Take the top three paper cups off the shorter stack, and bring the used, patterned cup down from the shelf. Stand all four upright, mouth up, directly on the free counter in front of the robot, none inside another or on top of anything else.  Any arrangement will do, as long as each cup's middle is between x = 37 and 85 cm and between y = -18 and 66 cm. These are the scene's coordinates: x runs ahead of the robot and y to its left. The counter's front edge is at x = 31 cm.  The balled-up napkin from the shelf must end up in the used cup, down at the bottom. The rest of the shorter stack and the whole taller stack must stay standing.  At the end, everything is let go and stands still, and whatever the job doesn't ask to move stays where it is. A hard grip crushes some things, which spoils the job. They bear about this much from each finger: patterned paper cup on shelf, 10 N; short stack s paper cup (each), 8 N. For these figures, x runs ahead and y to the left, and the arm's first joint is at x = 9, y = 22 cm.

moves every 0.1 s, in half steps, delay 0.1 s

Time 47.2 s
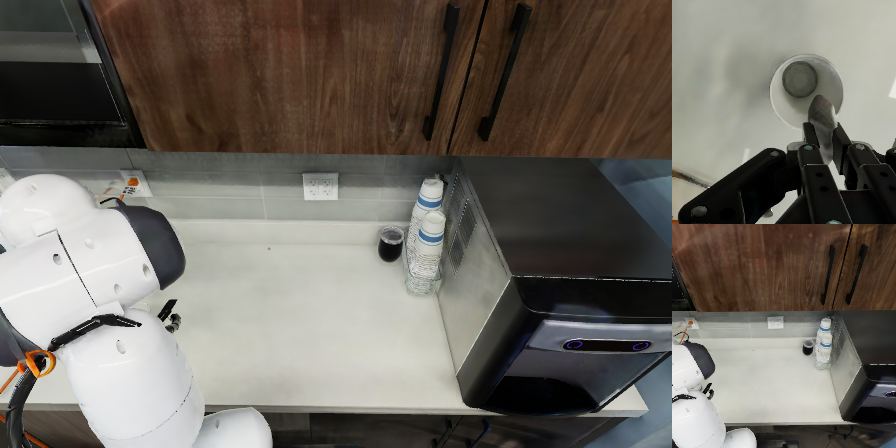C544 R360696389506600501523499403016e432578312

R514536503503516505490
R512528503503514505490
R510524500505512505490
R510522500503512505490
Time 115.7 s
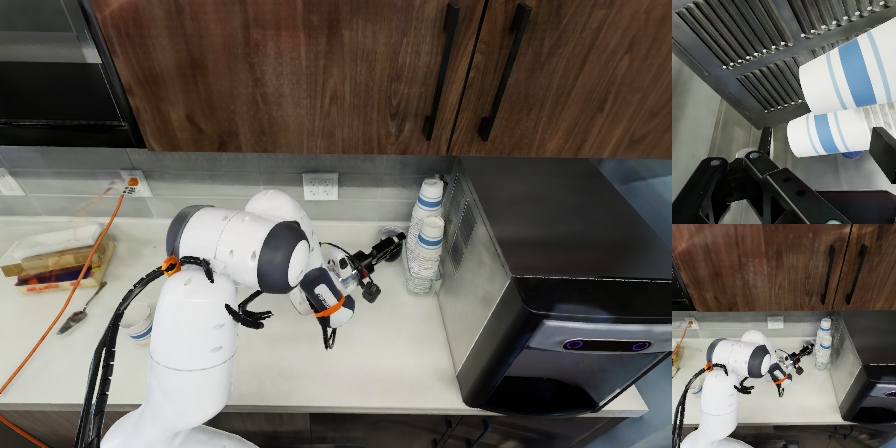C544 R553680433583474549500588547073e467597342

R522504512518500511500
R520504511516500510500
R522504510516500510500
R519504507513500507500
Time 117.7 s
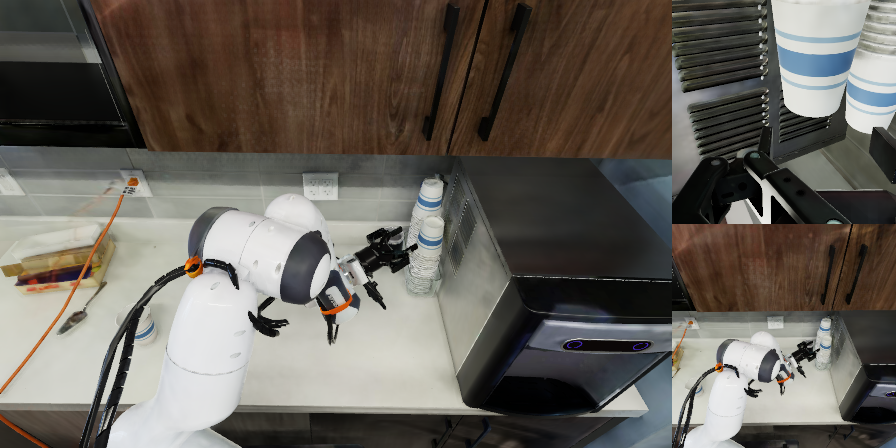C544 R557680435586474545454500589073e474599341

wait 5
R507498504
R517496508
R538494520
R559494529e540518497
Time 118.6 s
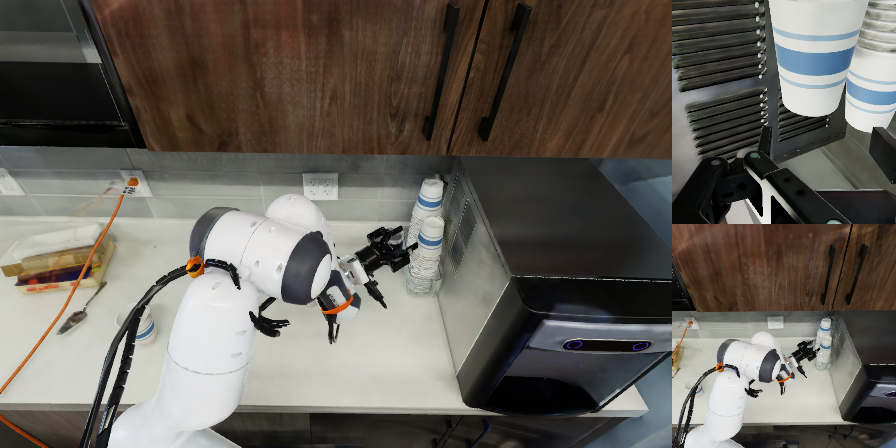C544 R558679436585473545454499589073e475600341

R575496539e550526498
R586496544
R587500548493502502500
R580502551493502502500
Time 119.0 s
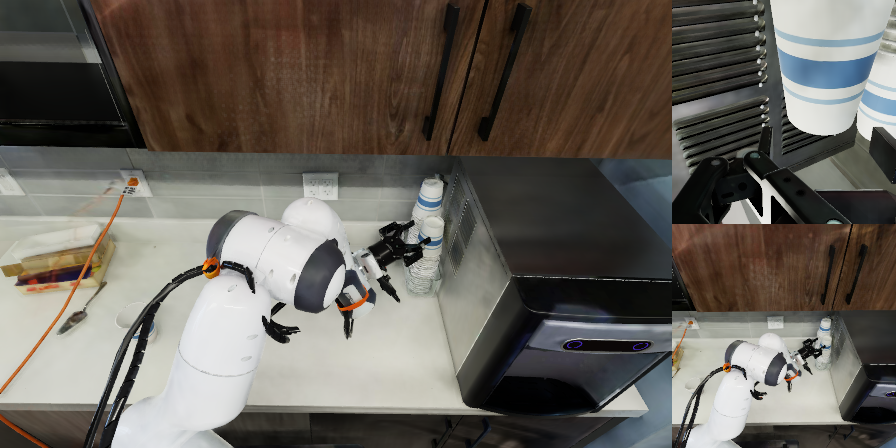C544 R568677439585472545453498588073e481602340

R553504544494502500500
R540514539
R535524533494500500500e533536508
R526536527493500502500e533538508
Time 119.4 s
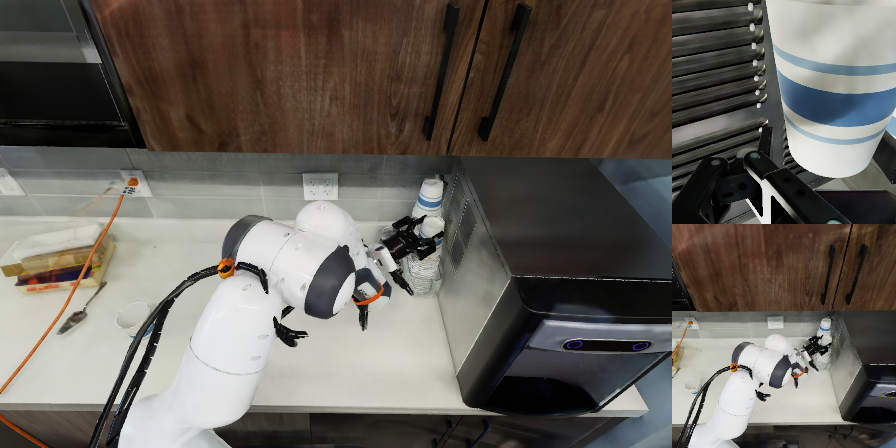C544 R577676444585472544454498589073e485607342

R522542520493500502500
R515538514493500502500
R507534514494500500500
R501530511494500500500
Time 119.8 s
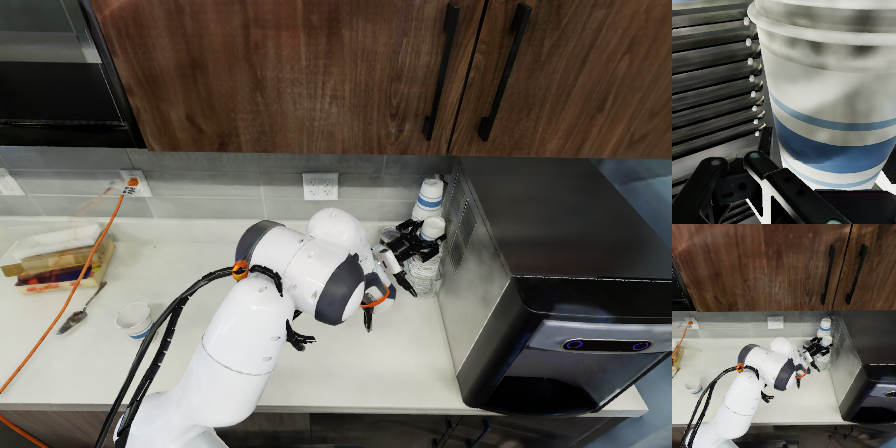C544 R580681446585473544453498588073e489611343

R500526508
R500520506
R501520504e516514500
R501520504e517516498
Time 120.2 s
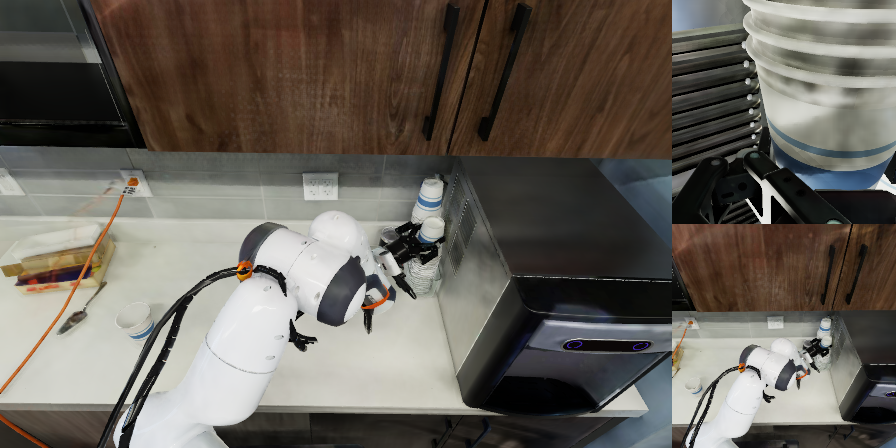C544 R580684447585474545453498588073e489613343

R501518502
R501516502
R499518504494502499500
R499518504494502499500
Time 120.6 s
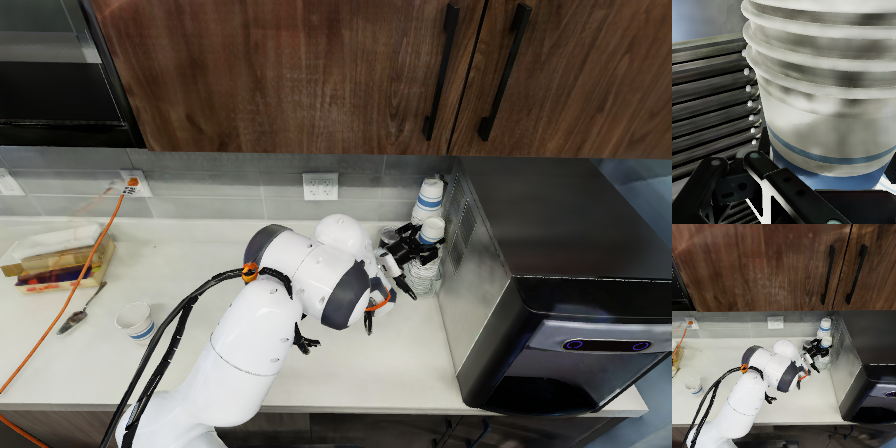C544 R580685447585473545453498588073e491614343

R499518504494502500500
R499518504494502500500
R500518502494502500500
R500518502494502500500
R500516502494502500500
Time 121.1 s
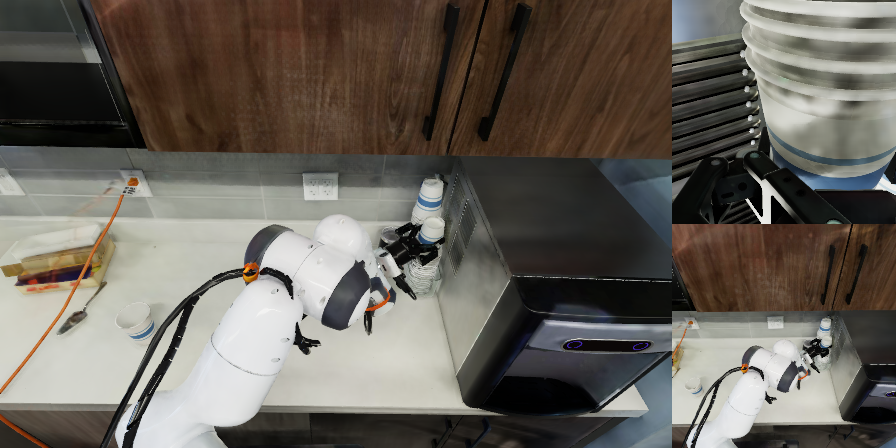C544 R580685447585473545453498588073e491615343

R500516502494502500500
R500516500
R500516498
R500514498
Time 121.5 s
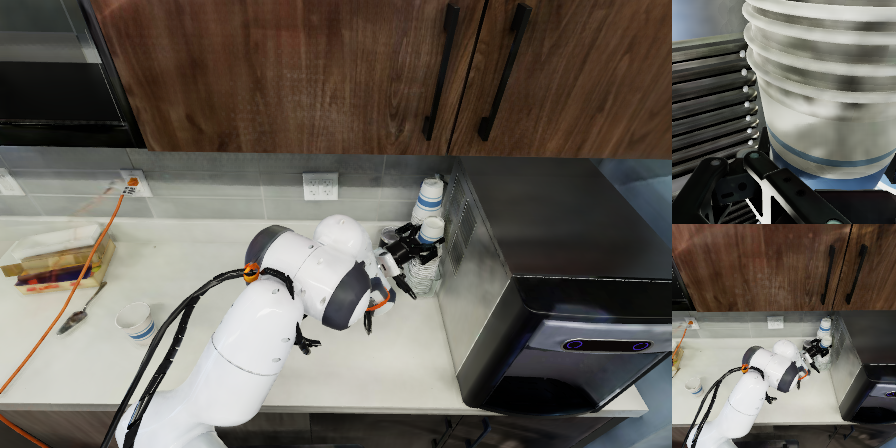C544 R580685447585473545454500589074e491615343

R499514498
R499514498
R499514498
R499514498
R499514498
R499514498
R499512498
R499512498
R499512498
R500508498
R500502498
R499484498
R499466498
R499432498
R499398498
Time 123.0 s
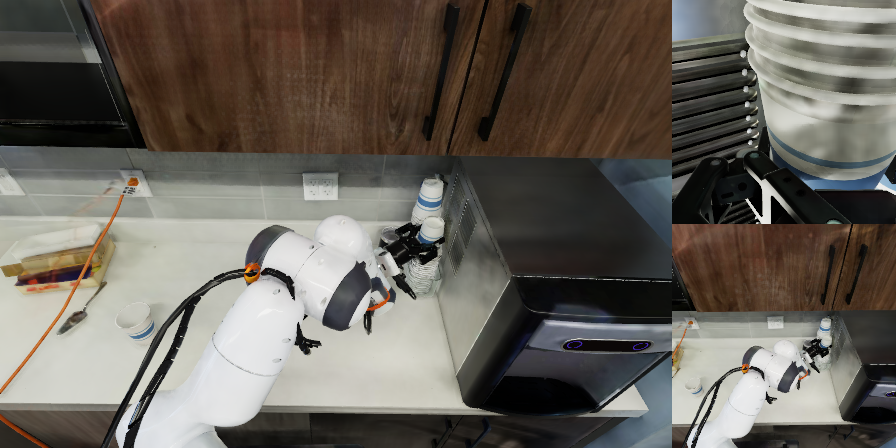C544 R580685448585473544454501589074e491614343

R499364496
R496342493
R487344486498500501500
R478352482494500499500
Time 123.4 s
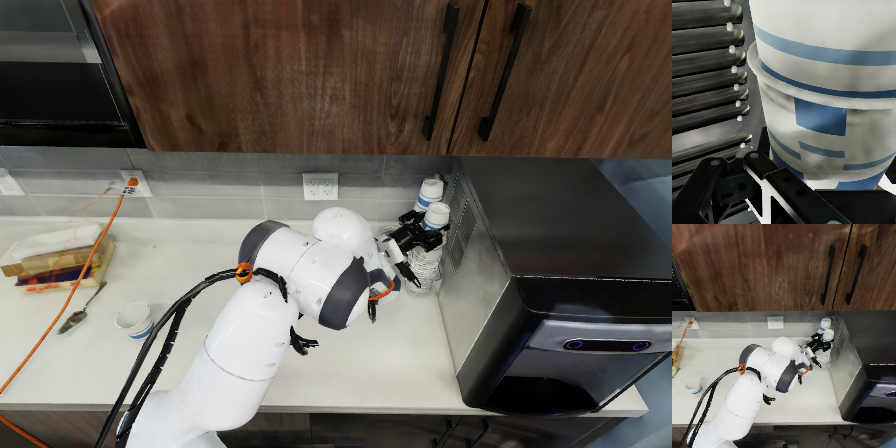C544 R582671450585473545454501589074e490608340

R460380478483500492500
R444404476474500487500
R438430474471500485500
R440446477473500485500
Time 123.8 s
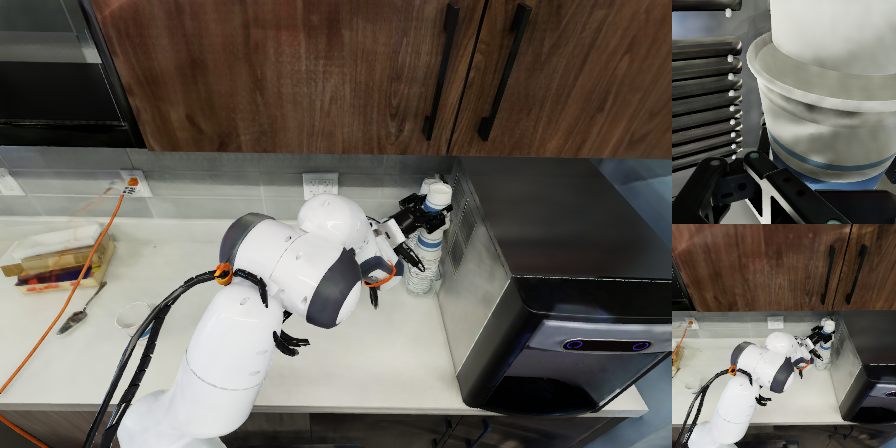C544 R579657450584473547454510588074e486600335

R446454478477498486500
R453456480481498487500
R459456482484498490500
R463456483486498490500
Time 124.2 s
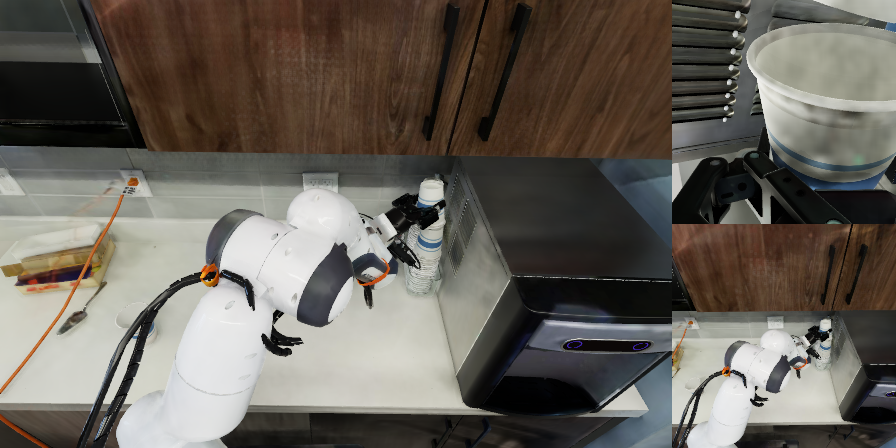C544 R574655450583473549456524587074e483596332

R463456483486496490500
R463456483488496491500
R467456482490496491500
R473458483494496492500
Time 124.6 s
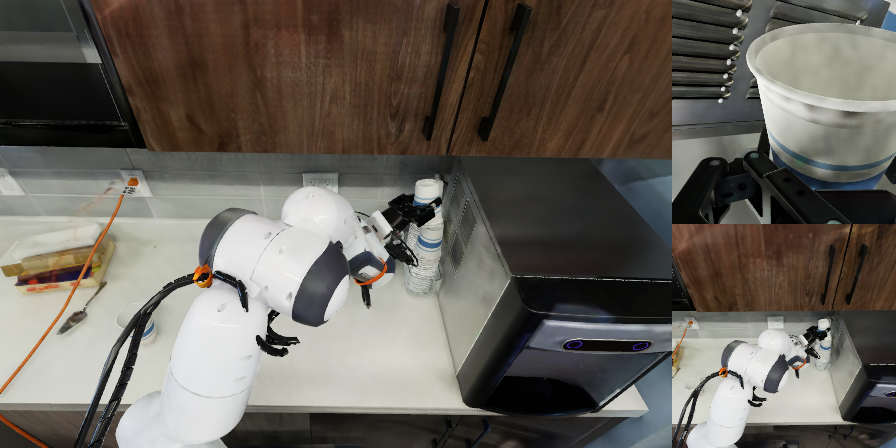C544 R571653449582474551457531585074e481594331

R478462482497496495500e463470483
R482464483e465472485
R483464484
R483464484
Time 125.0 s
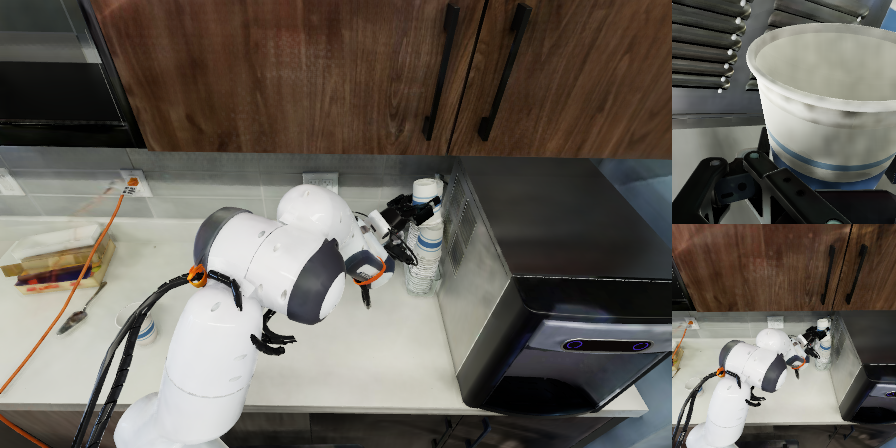C544 R569653449581473552458535584074e480593331

R487466485
R491472485
R496482491
R499492496
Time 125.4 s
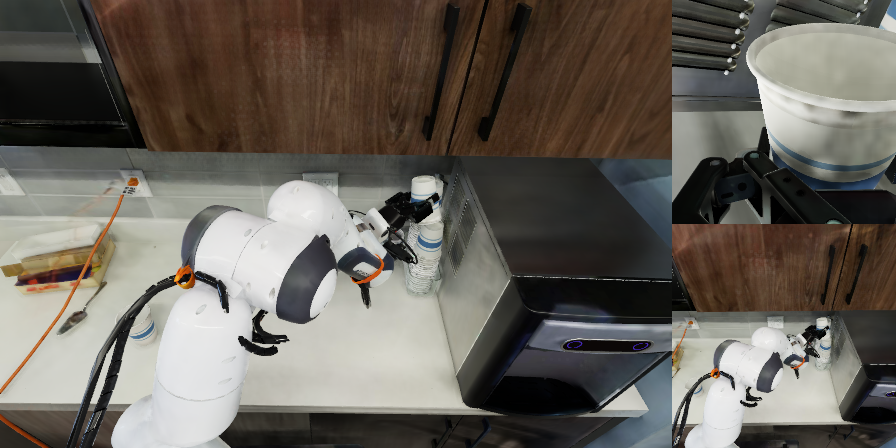C544 R568649448580473553457535583074e477591329

hold
R501506502
R503506505
R503504505
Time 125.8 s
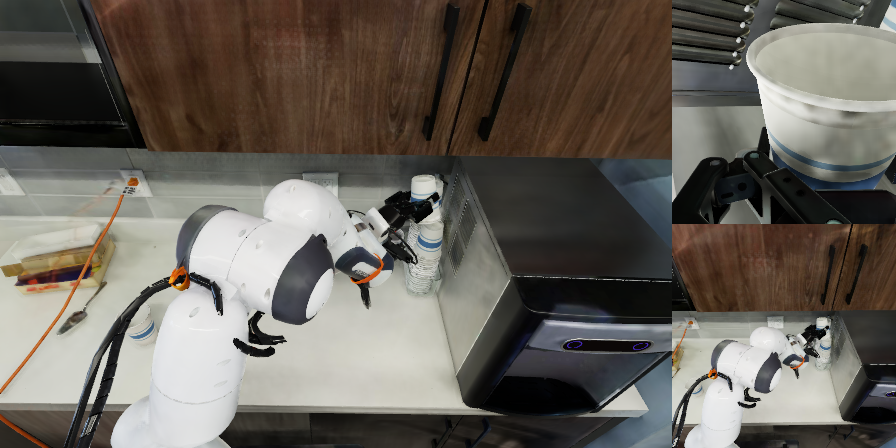C544 R567648447580473553456534583074e476589328

R503504505
R503504505
R503504505
R505504505
R505502505
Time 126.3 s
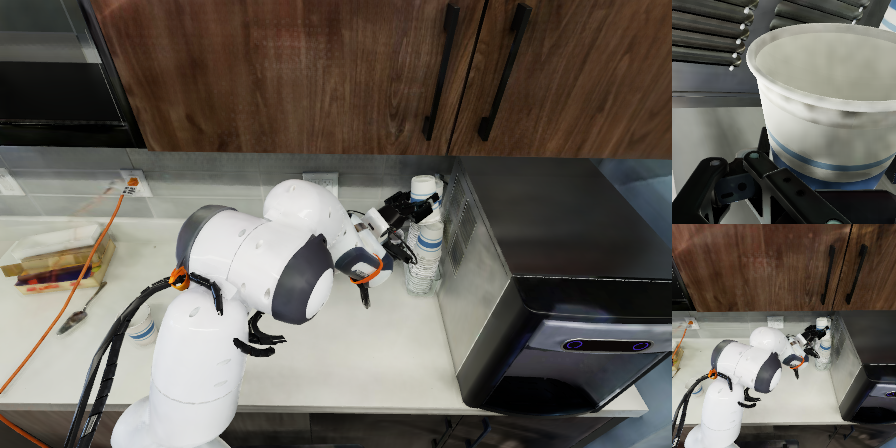C544 R567648447580473553456534583074e476589328

R505500505
R503498505
R503498505
hold
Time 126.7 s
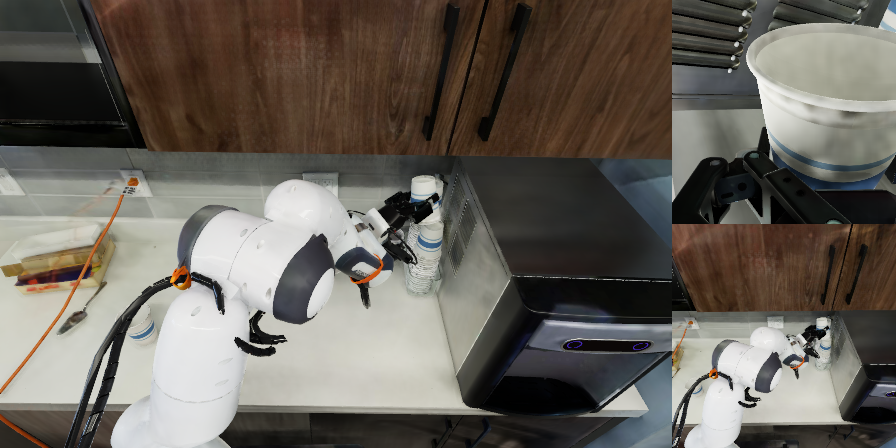C544 R567649447580473553456534583074e476590329

hold
hold
hold
hold
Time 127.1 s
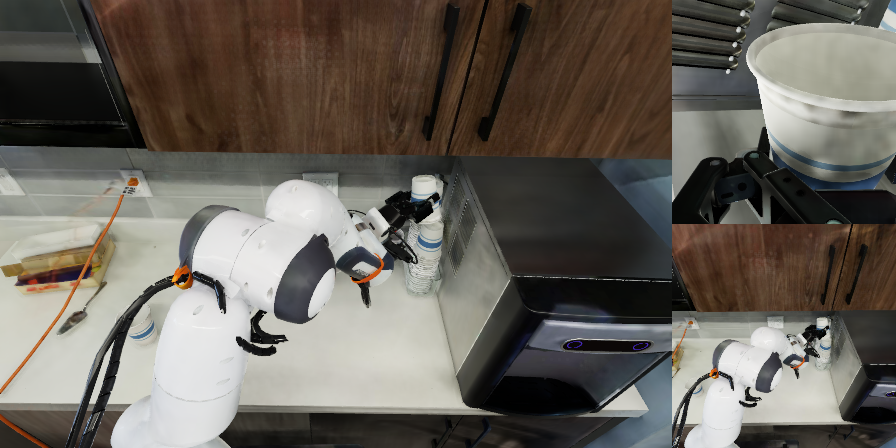C544 R568648448580473553456534583074e476590329

R491502496495502497500
R483504492489502493500
R461512482479500486500
R443518472468500480500
R425520461459500473500
R413516454454498470500
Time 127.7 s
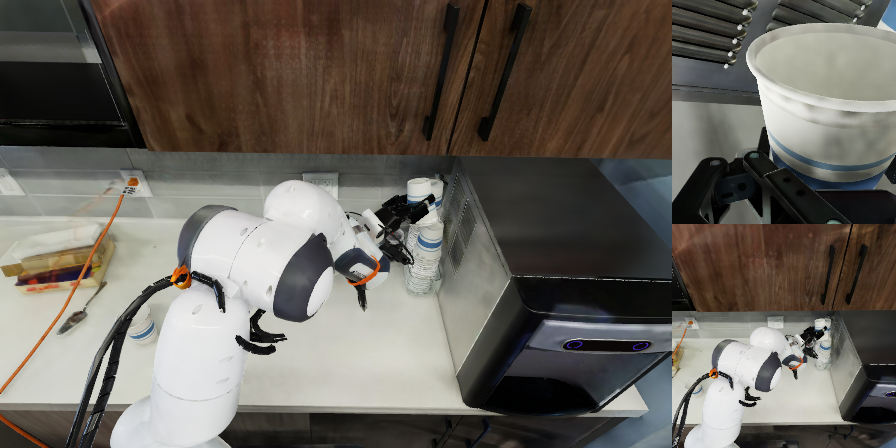C544 R564651447580473554460544581074e475590329

R408510448450496467500
R407506444450496467500
R407504442450496467500
R408506440450496467500
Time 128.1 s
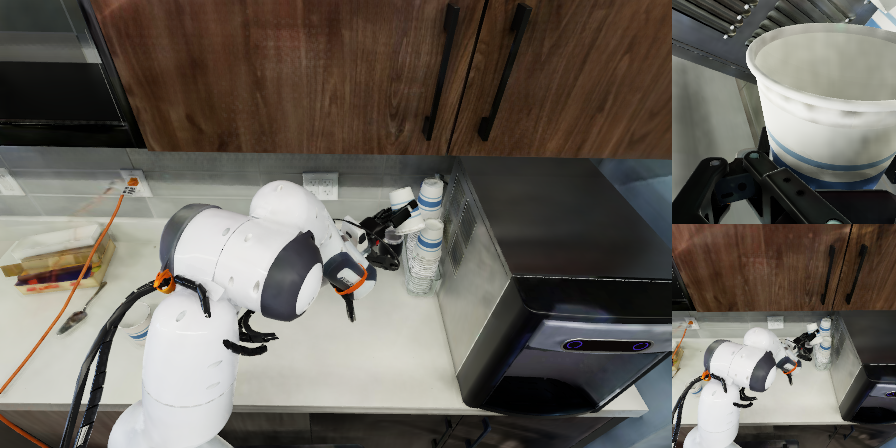C544 R553656443576475560468566568074e472587327

R408508440450494467500
R410508441450494467500
R413512443450494467500
R417514444450496467500
